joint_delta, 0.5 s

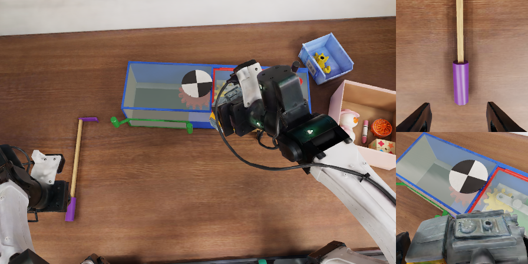R joints 25 78 64 -27 -8 5, 352 -60 241, 61 45 -66, 46 -87 -16, 88. L joints 34 77 46 -54 4 36, 191 365 89, 10 -1 -99, -3 -100 1, 45. Camera 28 23 885, 37 -1 -93, -5 -100 -1

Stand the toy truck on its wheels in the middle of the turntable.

R486575433780477527489 L500500500500500500501
